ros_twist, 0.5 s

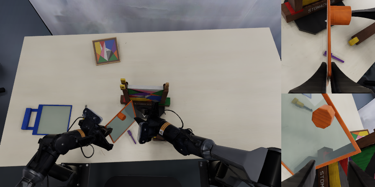R 218 16 165, 57 66 -48, 75 -17 64, 39. L 158 132 164, 33 -54 -77, -62 -74 25, 3. Camera 7 6 907, 37 0 -93, -3 -100 -1

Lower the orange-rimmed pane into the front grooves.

right_twist: {linear: {x: -0.028, y: -0.037, z: -0.015}, angular: {x: 0.32, y: 0.99, z: -0.56}}
right_gripper: {position: 0.040}
left_twist: {linear: {x: 0.000, y: 0.000, z: 0.000}, angular: {x: 0.00, y: 0.00, z: 0.00}}
left_gripper: {position: 0.000}
